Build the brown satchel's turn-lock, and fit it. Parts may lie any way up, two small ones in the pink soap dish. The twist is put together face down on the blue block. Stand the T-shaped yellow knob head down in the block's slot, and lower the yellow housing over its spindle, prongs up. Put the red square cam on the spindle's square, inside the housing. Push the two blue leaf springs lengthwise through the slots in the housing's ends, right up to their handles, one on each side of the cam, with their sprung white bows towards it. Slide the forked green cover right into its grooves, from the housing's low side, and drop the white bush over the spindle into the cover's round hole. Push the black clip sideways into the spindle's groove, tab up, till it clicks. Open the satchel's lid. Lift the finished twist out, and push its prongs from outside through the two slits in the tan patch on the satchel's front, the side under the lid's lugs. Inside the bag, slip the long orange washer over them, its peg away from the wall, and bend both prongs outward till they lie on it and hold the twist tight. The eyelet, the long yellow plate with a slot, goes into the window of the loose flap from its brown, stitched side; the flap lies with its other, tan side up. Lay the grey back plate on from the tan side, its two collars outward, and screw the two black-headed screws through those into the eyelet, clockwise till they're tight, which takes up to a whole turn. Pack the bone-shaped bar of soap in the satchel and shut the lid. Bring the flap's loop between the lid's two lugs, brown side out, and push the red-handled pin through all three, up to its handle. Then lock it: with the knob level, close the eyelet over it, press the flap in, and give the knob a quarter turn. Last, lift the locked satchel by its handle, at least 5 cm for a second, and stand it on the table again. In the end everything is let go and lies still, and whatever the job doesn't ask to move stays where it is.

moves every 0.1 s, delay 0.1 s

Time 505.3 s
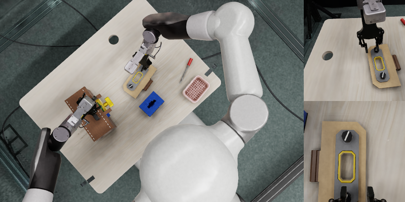C586 R490841313474589463418500557032e562727325 L446809276536570562578514439000e419720169

R493501496506500496500e494501499 L500498501
R493501496506500496500e495502499 L500498501
R494502495505501497500 L500498501
R497502495 L500498501
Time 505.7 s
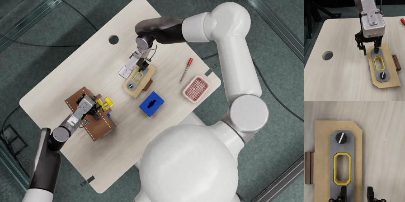C586 R487842313480594471419500558032e559727324 L446809276536570562578514439000e419720169

R499500497 L500498501
L499498501
L499498501
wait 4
R496508495
R493514491
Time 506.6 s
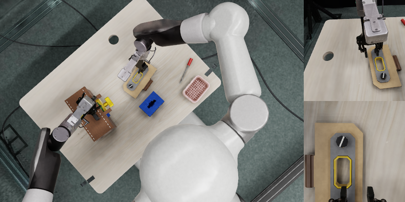C586 R486843312480594473418499558032e558727324 L446808277536570562578514439000e419720169

R494515488
R495514491
R496512493
R497511493
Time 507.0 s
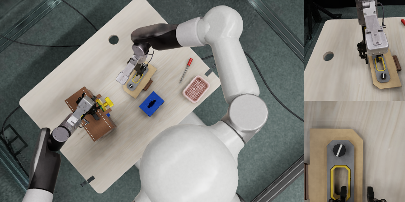C586 R484848309480594473418499558032e555730322 L446808277536570562578514439000e419720169

R498508495
R498507496
R498507497
R498507496
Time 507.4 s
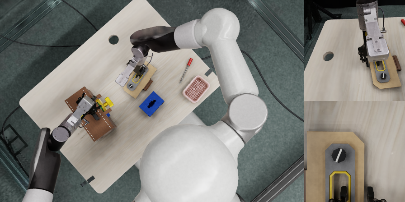C586 R483851307480594473418500558032e553733321 L446808277536570562578514439000e419720169

R498508496
R498506496
R499503497499500500469
R499500499499500500469
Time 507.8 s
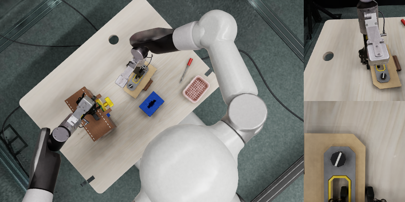C586 R483853306480594473418500558027e552734321 L446808277536570562578514439000e419720169

R499500499499500500478
R499500499499500500478
R499500498499500500478
R499500498
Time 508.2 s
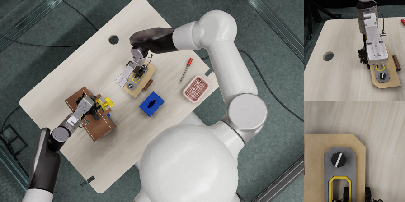C586 R483853307480594473418500558023e552735320 L446808277536570562578514439000e419720169

R499500498
R499500498
R500500498
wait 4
R500485499 L506498495506504502523
R500470499 L511496490513507503523
